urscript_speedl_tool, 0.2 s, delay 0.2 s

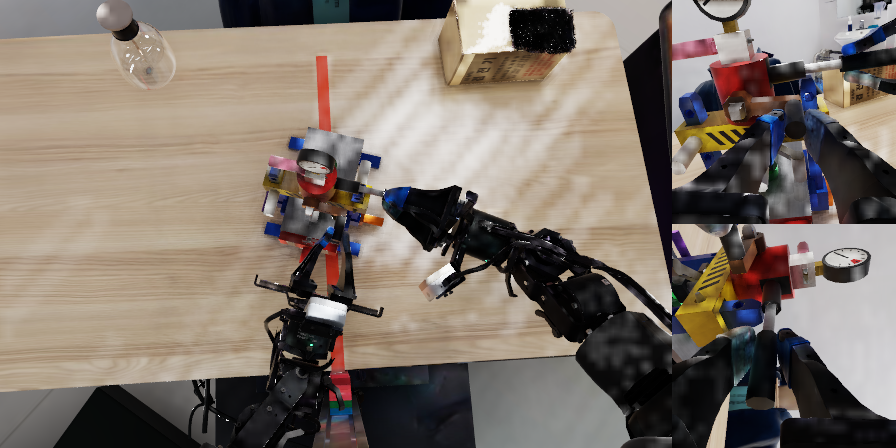R 70 569 160, -92 0 39, 6 -99 13, 13. L 7 586 119, 27 -18 95, 95 18 -24, 12. Camera 750, 1 98 22, 100 -1 0

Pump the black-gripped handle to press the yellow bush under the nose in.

speedl(in_tool([0.014, 0.065, 0.002, 0.61, -0.08, -0.09]), a=5) # right
rq_move(255) # right
speedl(in_tool([-0.004, 0.000, 0.001, 0.00, 0.00, 0.00]), a=5) # left
rq_move(255) # left
